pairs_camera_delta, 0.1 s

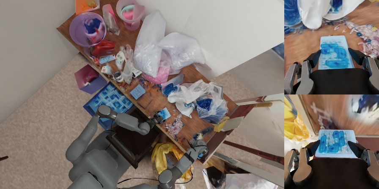R 523 523 1319, 35 47 81, 69 -72 11, 91. L 201 202 1402, 61 -25 75, 51 85 -12, 85. Camera 1436, 1 -15 -99

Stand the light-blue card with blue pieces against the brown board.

R: position x=-9 y=-11 z=-6 rotation rx=+0.2 ry=+0.0 rz=+0.0 grip=+4 | L: position x=-4 y=-3 z=-9 rotation rx=+0.0 ry=-0.1 rz=+0.1 grip=+5
